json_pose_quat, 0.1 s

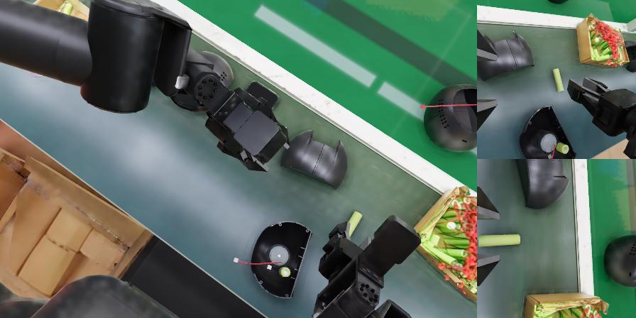R 316 -134 94, 59 4 -81, -2 -100 -6, 38. L 337 65 180, 9 -59 -80, -97 13 -21, 42. Camera 169 10 833, 19 14 -97, 58 -82 0
{"right": {"position": [0.316, -0.134, 0.094], "rotation": [0.027, -0.950, 0.018, -0.310], "gripper": 0.038}, "left": {"position": [0.337, 0.065, 0.180], "rotation": [0.160, 0.600, -0.735, 0.271], "gripper": 0.042}}

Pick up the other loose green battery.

{"right": {"position": [0.316, -0.134, 0.089], "rotation": [0.012, -0.944, -0.007, -0.330], "gripper": 0.039}, "left": {"gripper": 0.043}}
